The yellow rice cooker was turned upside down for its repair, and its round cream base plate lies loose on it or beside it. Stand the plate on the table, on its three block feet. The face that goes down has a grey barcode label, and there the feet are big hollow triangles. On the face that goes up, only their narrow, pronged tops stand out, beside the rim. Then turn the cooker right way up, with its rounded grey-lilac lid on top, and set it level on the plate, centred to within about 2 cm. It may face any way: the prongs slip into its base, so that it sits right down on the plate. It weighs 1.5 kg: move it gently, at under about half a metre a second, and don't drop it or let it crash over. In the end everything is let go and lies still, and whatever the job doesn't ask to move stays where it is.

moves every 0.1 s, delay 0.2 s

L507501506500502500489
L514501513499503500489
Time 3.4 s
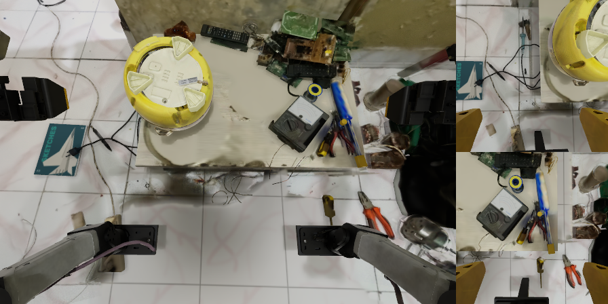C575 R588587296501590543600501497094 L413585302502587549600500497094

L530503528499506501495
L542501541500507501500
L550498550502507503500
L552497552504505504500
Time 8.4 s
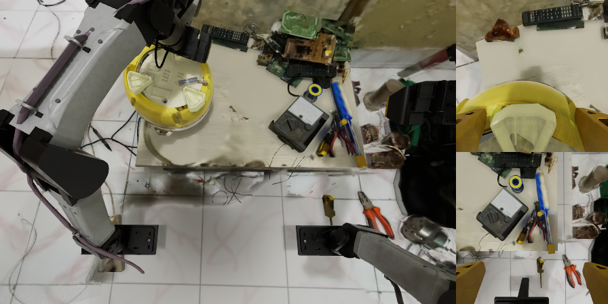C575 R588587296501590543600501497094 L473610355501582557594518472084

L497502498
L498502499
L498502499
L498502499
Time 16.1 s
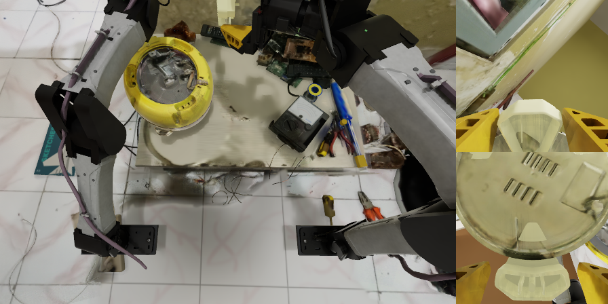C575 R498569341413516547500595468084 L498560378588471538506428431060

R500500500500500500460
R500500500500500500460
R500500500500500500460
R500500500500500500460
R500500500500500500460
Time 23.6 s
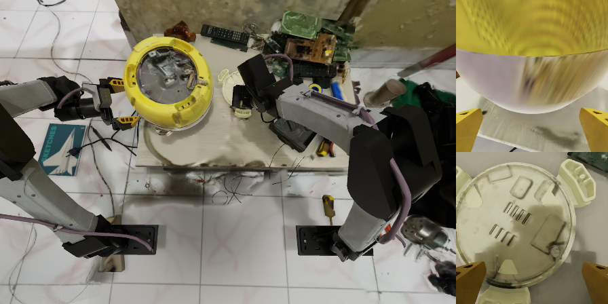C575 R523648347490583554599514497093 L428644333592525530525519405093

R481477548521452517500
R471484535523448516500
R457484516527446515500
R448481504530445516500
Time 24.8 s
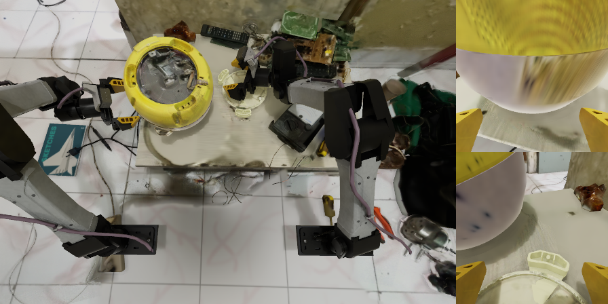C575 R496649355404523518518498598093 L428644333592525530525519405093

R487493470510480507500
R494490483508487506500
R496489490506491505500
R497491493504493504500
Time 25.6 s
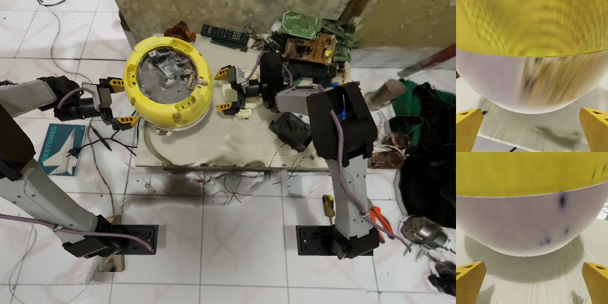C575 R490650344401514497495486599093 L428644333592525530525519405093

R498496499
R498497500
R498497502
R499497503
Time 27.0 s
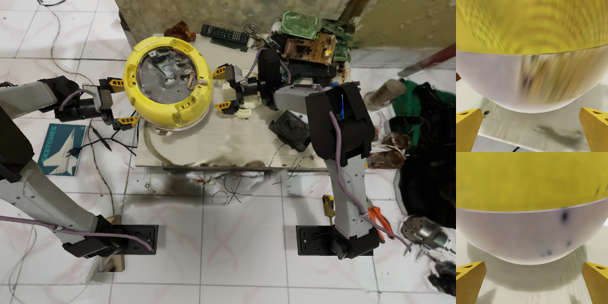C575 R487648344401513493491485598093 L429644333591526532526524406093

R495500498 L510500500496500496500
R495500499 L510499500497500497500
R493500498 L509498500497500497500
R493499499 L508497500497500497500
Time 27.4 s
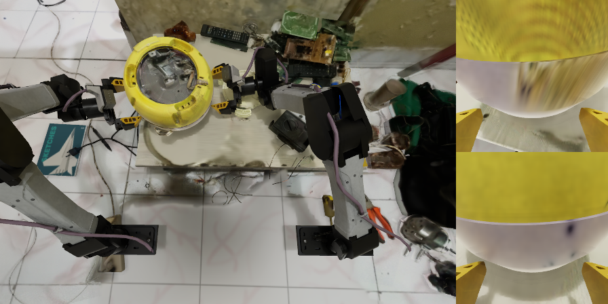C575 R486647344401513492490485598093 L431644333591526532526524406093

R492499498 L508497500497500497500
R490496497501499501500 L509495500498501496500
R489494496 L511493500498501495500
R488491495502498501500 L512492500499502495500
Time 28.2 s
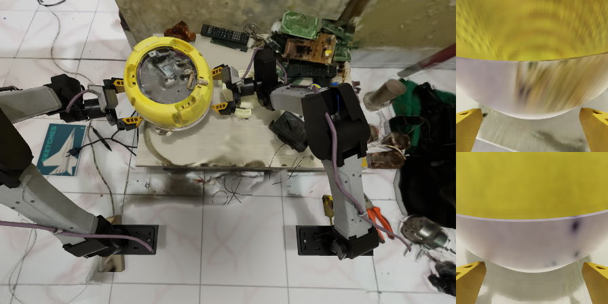C575 R486648343401513491489485598093 L431645333591527533527522406093

R489490496 L512491500500502495500
R489490496 L512491500500503495500
R489491496 L511491500500503494500
R489491496 L511491501501503495500
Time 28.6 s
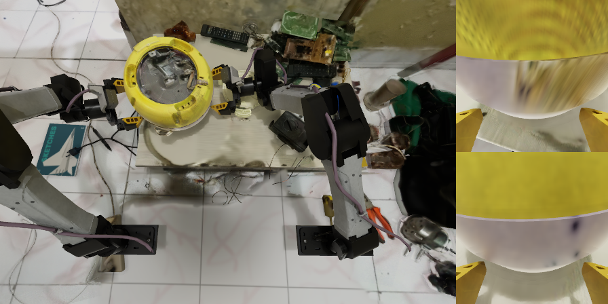C575 R486648343401513491489485598093 L431645333590527533528522406093

R489491496 L510491502502502495500
R489491496 L510491502501502495500
R487488494503496501500 L512489500500504494500
R486486492503494502500 L513487499500506493500
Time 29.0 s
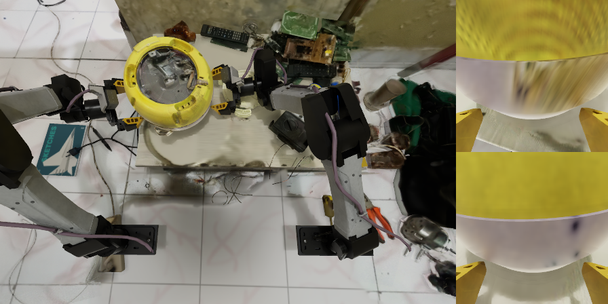C575 R486648343401513491489485598093 L431645333591527533527521406093

R483482489505493503500 L514484503504506493500
R481479487505492503500 L515484506509506492500
R478476484505492504500 L518483506510505490500
R476472482506491505500 L520481506510505489500
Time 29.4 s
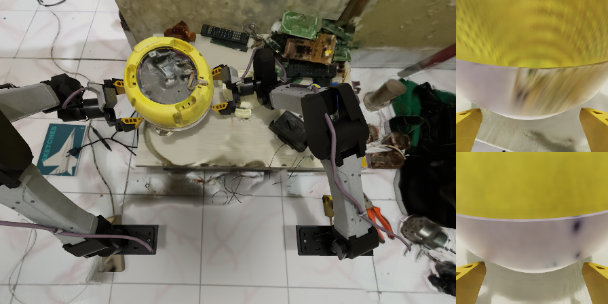C575 R485648343402514489487485598093 L431644332591529530526516405094

R474469480507490505500 L522480505509506487500
R472467477507489506500 L524477504509506486500
R472460477509488507500 L524472506511506485500
R472454477510487507500 L524468507513506483500
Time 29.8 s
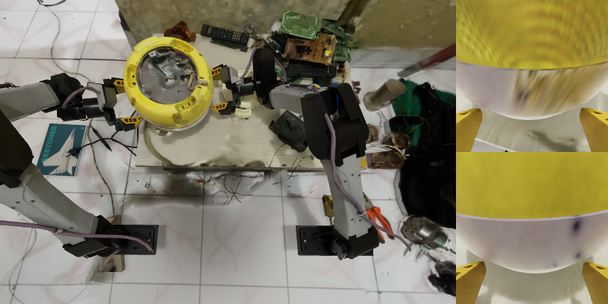C575 R485648343402514489487485598093 L431643332591529530526517405094

R472450477511487508500 L524463507513506483500
R471445476512486509500 L524459508514506482500
R471443476511486510500 L523459508513505483500
R470441476511486510500 L523460508513505483500
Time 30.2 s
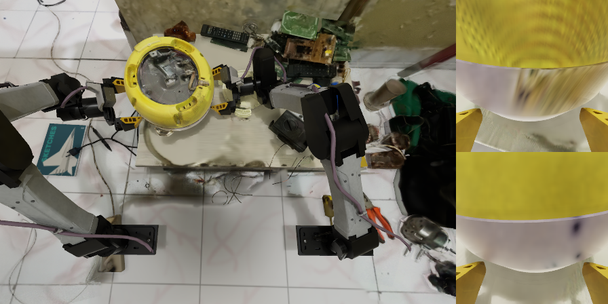C575 R485649343402514489487485598093 L432642332592527529526517405094

R470442474508485510500 L523461507510505483500
R469443473506485509500 L523461506508505483500
R469444470498484508500 L523464504502504481500
R469447467491484506500 L522469503495503480500
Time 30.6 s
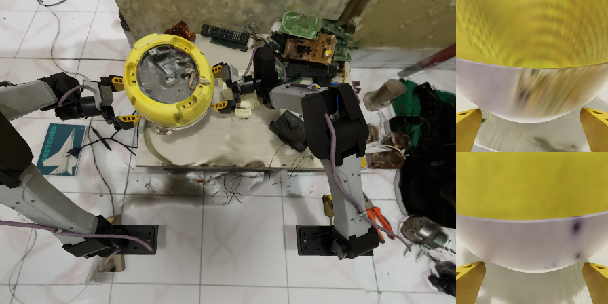C575 R485646344401511489487483598093 L432639332592524530526517405094

R469449468493485505500 L522474505498503483500
R469452470497486505500 L521481508504503487500
R469453472502487505500 L521485508507504489500
R469454472504487505500 L522485507507504489500
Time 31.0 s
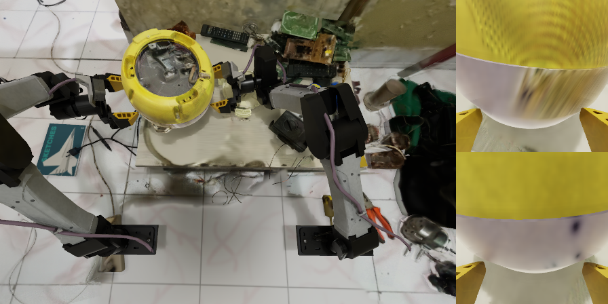C575 R485645343401508486485493599094 L432635331594519529529504404094

R469454472506487505500 L521485508508504490500
R469453473508487506500 L521486507508504490500
R469451473510487507500 L522486507506504490500
R500500500500500500500 L500500500500500500500
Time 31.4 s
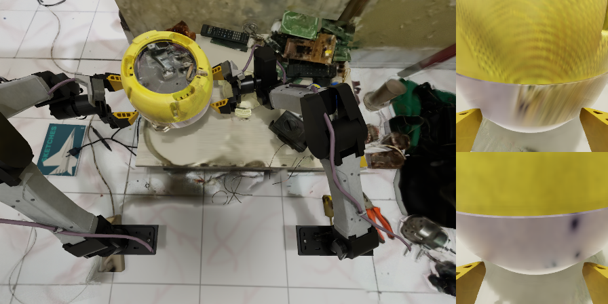C575 R485645342401508485485499599094 L431636331593521529529505404094

R500500500500500500500 L500500500500500500500
R498498498
R498495500
R497491501
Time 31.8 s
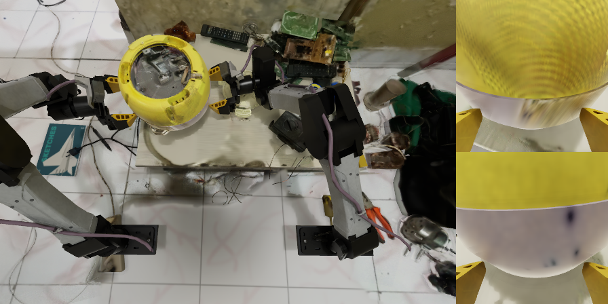C575 R484646341402508483483499598094 L430637330593523529528506404094

R497490502
R497490502
R498490502 L501499500
R500491503 L500500500
R503492503 L498500500
R506493504 L497500499
R508494505 L495501501
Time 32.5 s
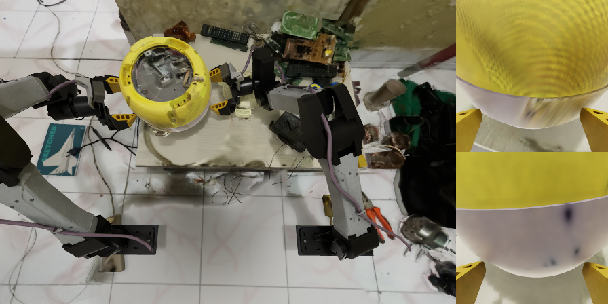C575 R484646341402507482482498598094 L430636330593523528528505404094

R510494505 L493502502
R512494506503501501500 L491505503503499501500
R514495506505501501500 L490509504505499503500
R514495507508502500500 L490513503506498504500
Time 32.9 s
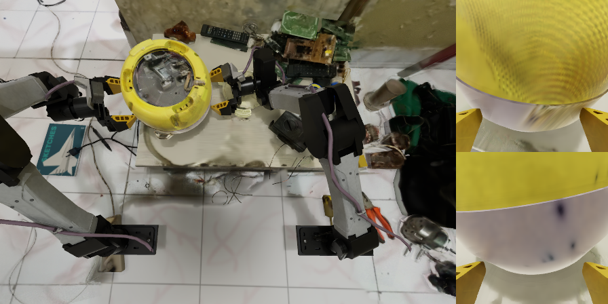C575 R486647342402508483483498599094 L431635329594521528527505404094

R500500500500500500500 L500500500500500500500
R500500500500500500500 L500500500500500500500
L497499502
R502501501 L495500504503499502500
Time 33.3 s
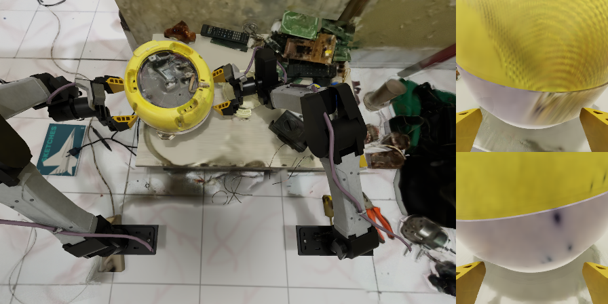C575 R487647342402508483483498598094 L431636329594521528527507404094

R502501501 L495500502
L496501501
L496501501
R502501501 L496502501
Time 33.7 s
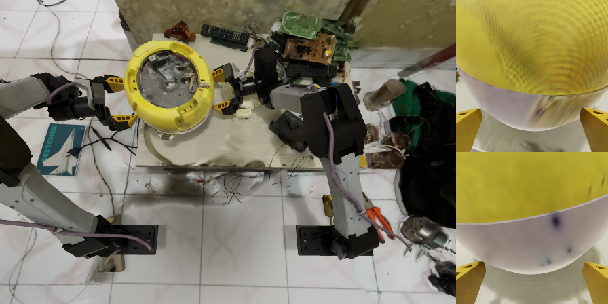C575 R487647342402508483483499599094 L431636330594520529527510404094

L496502500
L497502500
R503501501 L495502499
R505500502 L495502499
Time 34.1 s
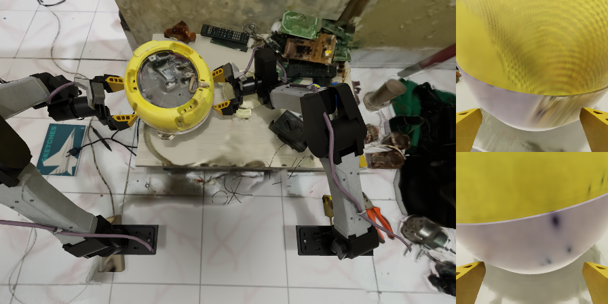C575 R487648342402508483483500599094 L431636330593520529527510404094

R507500502 L492502498
R510499503 L489502499
R510498503504500501500 L488505500504500503500
R510497502506500502500 L489509501505500504500
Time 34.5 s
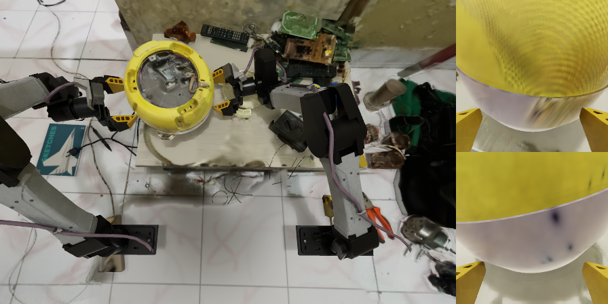C575 R487648342402509483483503599094 L430635329594520529528507404094

R508494502511500502500 L494516499504499505500
R507493501513500503500 L497519498504498506500
R506493501512500503500 L500516494499497503500
R505492501511500502500 L501510493497497502500
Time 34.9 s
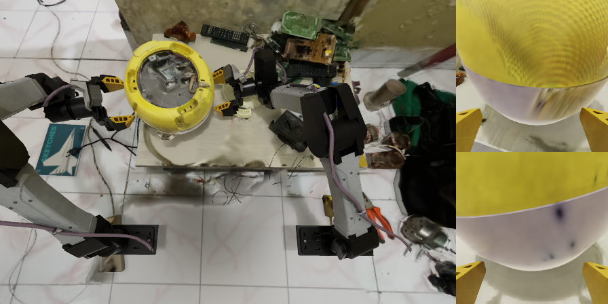C575 R487649342402509483482497598094 L429638330592522531528519406094

R505493499510500502500 L501509494497497502500
R504492499511500502500 L502511494497497502500
R504491500510500502500 L502510494496498502500
R505491500508501502500 L502510494495498501500
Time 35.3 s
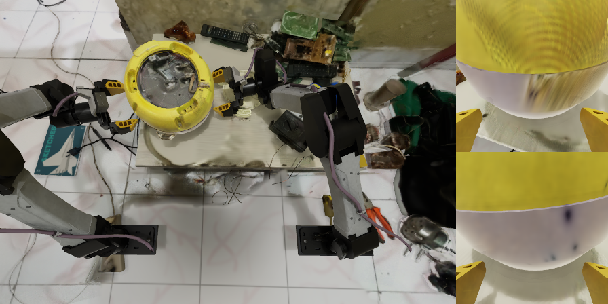C575 R487649342402509483482489598094 L429640329591524535530523407094

R505491500506501501500 L502511495497498502500
R506492500504501501500 L501509496497498502500
R506492499504501501500 L501507496496499501500
R506492500503501501500 L501505498497499501500
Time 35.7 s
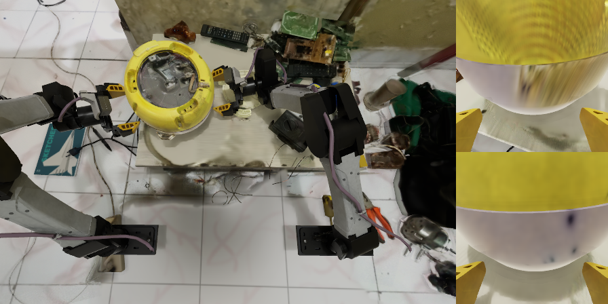C575 R487649342402510483482485597094 L429642327589525537532523408094

R504492500503500501500 L501505498
R503492500 L501504498
R502495500 L501504498
R503499500 L501503498
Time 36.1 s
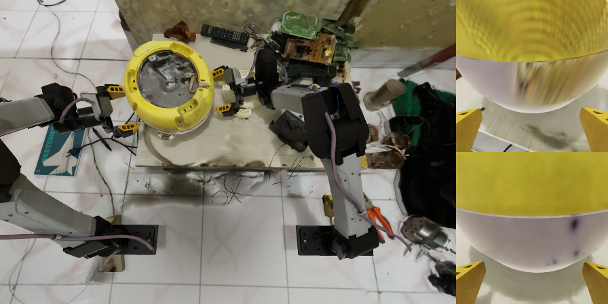C575 R487647341402509484482482597094 L429643327589526537532522408094

R502502500 L501503498
R502502500 L501502499
hold
hold
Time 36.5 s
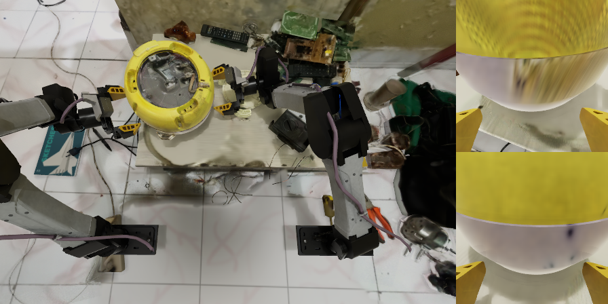C575 R488646342402509484483481597094 L429643327589527537532521408094

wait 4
L502499500
R498502499 L505499501500501499500
R497502499500500499500 L507498501
R495502498 L508497502
R493501498 L509497502500500498500
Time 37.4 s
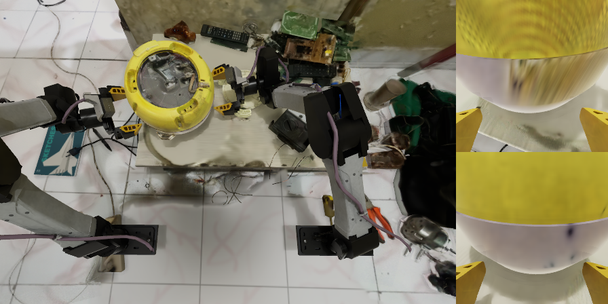C575 R488646341402509484482482597094 L431644327589527536531521407094

R492500499 L509496501499500497500
R492499499 L507496500497500497500
R490499497 L509496499497501497500
R486498493501499500500 L512495499499502496500
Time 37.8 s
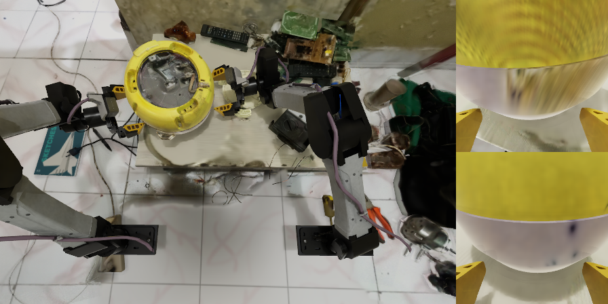C575 R488647341402510483482482597094 L432644328589527537532522408094

R483497490500497500500 L516494499500503496500
R479493487501496500500 L518492498501505495500
R474490482502494501500 L522489498500506493500
R469487478503492502500 L525487498501507492500
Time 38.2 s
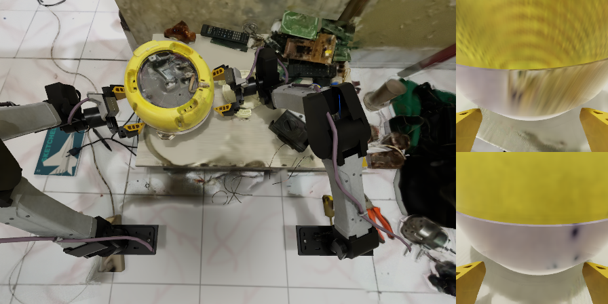C575 R487647341402509483482482597094 L432644328588527538533522408094

R464485474503490502500 L528485497502508491500
R463484473503490502500 L528484497501509491500
R459482470504489503500 L528483497501509491500
R457481467504488503500 L529481497502510491500
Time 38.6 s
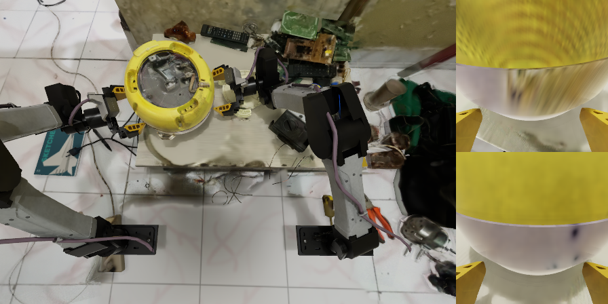C575 R487647341402510484482482597094 L432644328588526539534522409094

R454479465504487504500 L531480496502511490500
R453479464505486504500 L531480497503511490500
R452479461505485504500 L532479497504511490500
R452478458506483504500 L533478496505512489500
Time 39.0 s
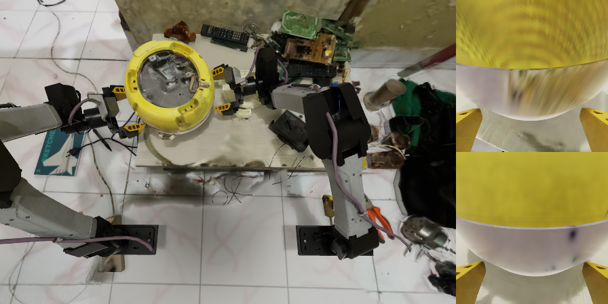C575 R487646342402509485483482597094 L432644327589526539534520408094

R450477456506483505500 L534478495505512489500
R450477456506483505500 L534477496506512489500
R450478456506483505500 L534478496505512489500
R450478456506483505500 L534478495505512489500
